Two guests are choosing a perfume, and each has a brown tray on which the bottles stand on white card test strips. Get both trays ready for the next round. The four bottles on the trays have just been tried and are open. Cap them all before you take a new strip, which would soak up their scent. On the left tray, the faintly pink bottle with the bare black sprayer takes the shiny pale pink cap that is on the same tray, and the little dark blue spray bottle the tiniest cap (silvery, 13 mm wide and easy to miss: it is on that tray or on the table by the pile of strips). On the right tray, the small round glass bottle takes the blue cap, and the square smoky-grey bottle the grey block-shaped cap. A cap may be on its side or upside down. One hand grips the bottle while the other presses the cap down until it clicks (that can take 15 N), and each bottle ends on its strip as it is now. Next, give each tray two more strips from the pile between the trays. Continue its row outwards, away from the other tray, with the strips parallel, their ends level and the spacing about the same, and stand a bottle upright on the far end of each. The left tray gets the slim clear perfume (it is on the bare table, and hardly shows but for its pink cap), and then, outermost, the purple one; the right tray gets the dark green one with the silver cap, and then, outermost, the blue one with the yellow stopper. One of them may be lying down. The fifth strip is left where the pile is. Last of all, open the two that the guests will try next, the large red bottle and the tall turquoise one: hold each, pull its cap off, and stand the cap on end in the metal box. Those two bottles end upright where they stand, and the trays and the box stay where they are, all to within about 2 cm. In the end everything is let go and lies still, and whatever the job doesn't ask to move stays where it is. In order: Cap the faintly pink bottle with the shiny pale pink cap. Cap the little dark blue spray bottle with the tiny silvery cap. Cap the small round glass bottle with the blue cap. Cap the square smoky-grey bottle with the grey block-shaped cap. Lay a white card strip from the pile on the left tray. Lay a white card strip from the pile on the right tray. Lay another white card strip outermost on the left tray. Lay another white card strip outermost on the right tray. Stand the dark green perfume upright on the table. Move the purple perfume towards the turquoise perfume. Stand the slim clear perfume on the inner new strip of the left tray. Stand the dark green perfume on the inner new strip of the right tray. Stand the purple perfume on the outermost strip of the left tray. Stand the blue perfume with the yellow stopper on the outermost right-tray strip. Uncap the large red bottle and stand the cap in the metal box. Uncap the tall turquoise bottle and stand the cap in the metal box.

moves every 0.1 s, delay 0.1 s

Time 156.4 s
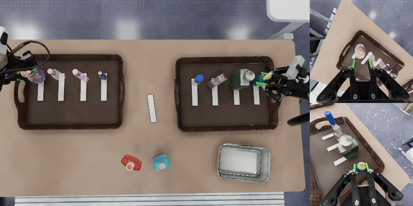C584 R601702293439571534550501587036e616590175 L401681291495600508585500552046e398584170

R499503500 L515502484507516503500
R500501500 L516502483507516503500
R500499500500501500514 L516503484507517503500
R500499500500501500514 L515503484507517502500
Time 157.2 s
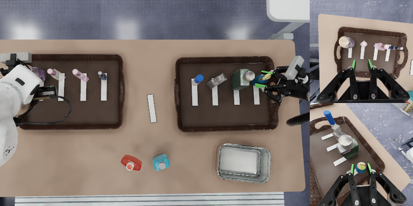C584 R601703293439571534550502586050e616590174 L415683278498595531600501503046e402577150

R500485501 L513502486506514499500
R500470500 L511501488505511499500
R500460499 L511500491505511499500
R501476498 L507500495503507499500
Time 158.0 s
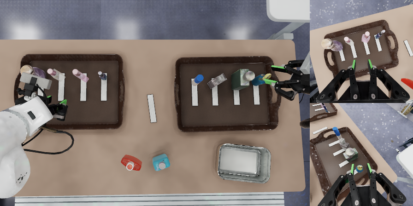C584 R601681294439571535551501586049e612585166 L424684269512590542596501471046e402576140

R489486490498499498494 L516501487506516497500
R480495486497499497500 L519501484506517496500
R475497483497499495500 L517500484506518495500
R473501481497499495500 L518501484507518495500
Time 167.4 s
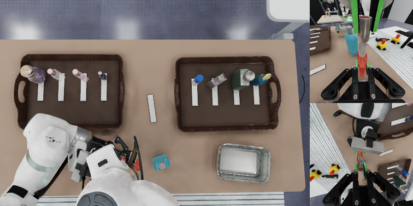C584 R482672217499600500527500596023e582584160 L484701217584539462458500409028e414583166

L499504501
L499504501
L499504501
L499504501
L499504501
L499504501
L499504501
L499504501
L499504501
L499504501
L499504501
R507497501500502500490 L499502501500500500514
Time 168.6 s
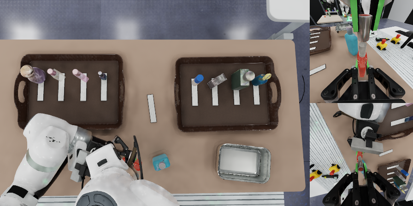C584 R482672218499600500527500596023e583584159 L484701217584539462458500409028e414583166

R514495501500505500490 L499500501500500500512
R525494500500510500490 L499500501500500500512
R531496499500512500490 L501499499500500500505
R533497500500513500490 L501498499
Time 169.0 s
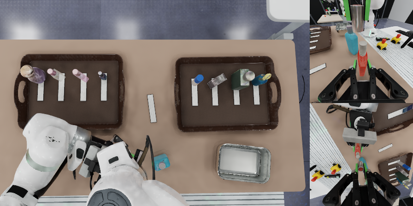C584 R491670218500600500539500592023e585582153 L483701218584540462459500409040e414583166

R531498500500513501490 L501498499
R530499500500512501490 L496495501
R531500500500512501490 L492492503
R532500500500513501490 L484488507
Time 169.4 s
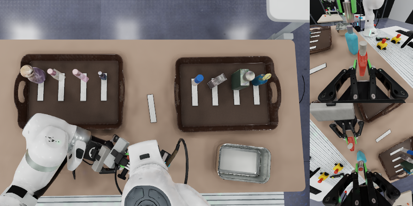C584 R504669219500600500556500583023e587579140 L482700218584540463459500409040e413583166

R531500500501513501490 L481485508
R531504500501512500490 L484487507
R530507500500512500490 L488489504
R530510501500512501490 L495495501
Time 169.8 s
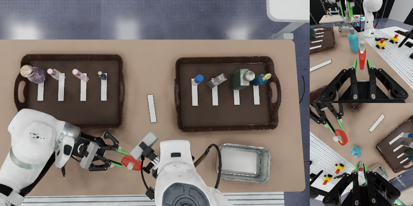C584 R517670219500600500570500571023e589578130 L475696221584540463459500409040e410582165

R529511502501512501490 L498497500
R529512500501512501490
R528512500500512501490
R530511501500512501490
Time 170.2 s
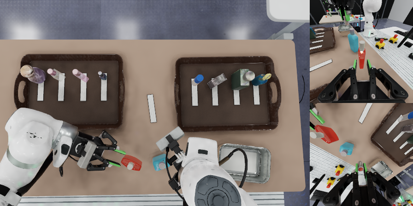C584 R529675220500600500582500557023e590579124 L475695221584540462459500409040e410582165

R529511501501512500490
R529511500501512500490
R529511500501512501490
R529511501501512501490
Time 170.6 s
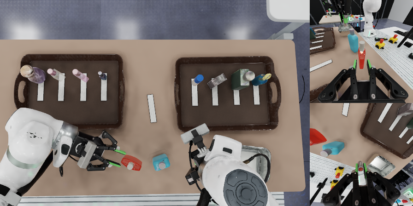C584 R542679220500600500591500542023e590579119 L475695221584540462459500409040e410582164

R529511501501512501490
R529511501500512500490
R530511501500512501490
R529511501501512501490
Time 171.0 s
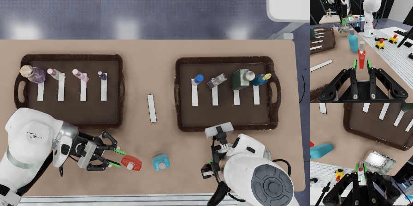C584 R554684221500600499597500525023e590580116 L475695221584540462459500409040e410582164

R529511501501512500490
R528513500501511500490
R528515502501511500490
R526519501501510500490
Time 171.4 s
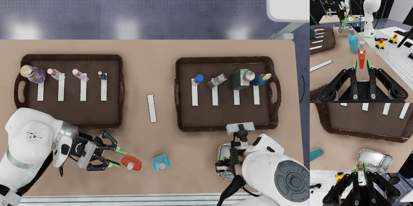C584 R566690221500600500600500508023e590580115 L475695221584540462459500409040e410582164

R522519500501509500490
R512512501501506501490
R510511502500504501490
R509512501500504501490
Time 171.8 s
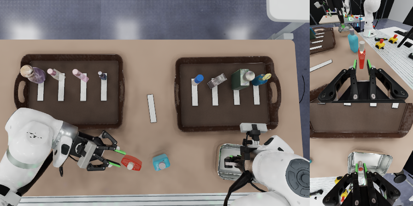C584 R572695221500600500600500499023e590580117 L475695221584540462459500409040e410582164

R512514501501505500490
R510511501501504500490
R506507501
R506507501500502500490
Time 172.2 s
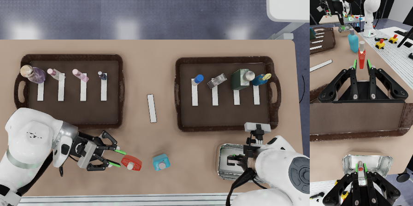C584 R576700221500600500600500494023e590579119 L475695221584540462459500409040e410582164

R506507501501502500490
R506507501501503500490
R505506501
R505506501
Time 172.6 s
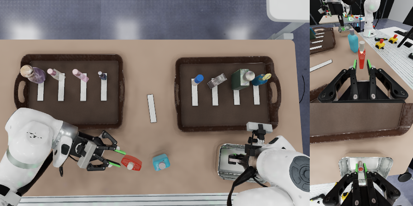C584 R578703221500600500600500491023e590579120 L475695221584540462459500409040e410582164

R504504501
R502501500
hold
hold
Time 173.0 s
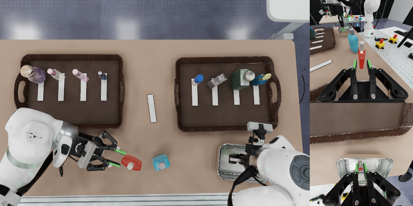C584 R579704221500600500600500491023e590579121 L475695221584540462459500409040e409582164

R501503500500501500490 L504485501500503499530
R501507500 L507471502500506499530
R501509500 L507467504500506499528
R501507501 L510472504499508499518
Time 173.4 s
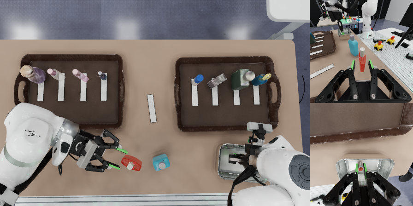C584 R579706221499600500600501490023e590579122 L477685222582539457453501412061e409581163

R501505501 L515474503498511498509
R501504501 L515478506499511499500
R501504500 L515483508499512499500
R501503500 L517483506498515498500
